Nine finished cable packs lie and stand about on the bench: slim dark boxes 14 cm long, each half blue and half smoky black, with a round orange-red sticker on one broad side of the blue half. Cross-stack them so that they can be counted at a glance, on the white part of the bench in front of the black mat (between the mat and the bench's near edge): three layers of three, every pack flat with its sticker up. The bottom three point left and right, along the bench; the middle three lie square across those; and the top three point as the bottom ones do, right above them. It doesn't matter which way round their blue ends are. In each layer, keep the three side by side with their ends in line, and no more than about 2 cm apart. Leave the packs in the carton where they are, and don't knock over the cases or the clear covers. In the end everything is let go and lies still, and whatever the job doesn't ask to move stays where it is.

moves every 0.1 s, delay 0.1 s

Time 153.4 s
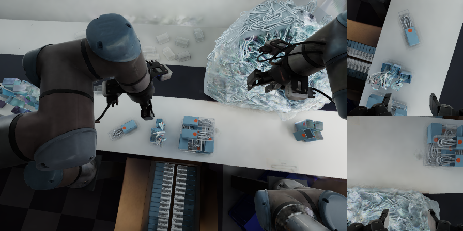C571 R567628316487598513401486510062 L470627299500600500483500599062

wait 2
L498504500500499500500
L490515499500497500500
L477532499500494500500
L461551498500491500500
L445569496500488500500
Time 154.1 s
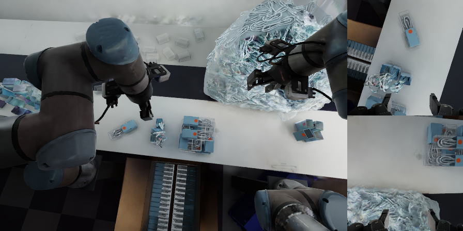C571 R567628316487598513401486510062 L468630299500600500481500598062

L431584494500486500500
L419593491500484500500
L412597488500484500500
L431575489500487500500
